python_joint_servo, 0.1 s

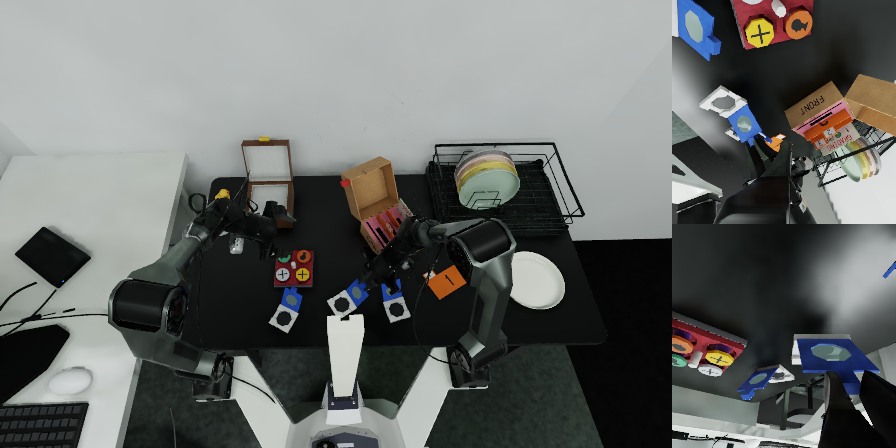R joints 24 109 -48 50 44 41, 217 -78 108, -20 50 -84, -87 -49 -8, 16. L joints -12 89 -54 -44 48 -66, 300 118 244, 19 -57 -80, 94 -12 32, 77. Camera -167 10 1078, 51 -2 -86, -5 -100 -1
right.servo_j([0.420, 1.905, -0.829, 0.868, 0.774, 0.719])
right.gripper.move(0.016)
left.servo_j([-0.207, 1.548, -0.941, -0.761, 0.836, -1.147])
left.gripper.move(0.077)

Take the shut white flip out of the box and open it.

right.servo_j([0.402, 1.963, -0.799, 0.951, 0.752, 0.690])
right.gripper.move(0.000)
left.gripper.move(0.078)
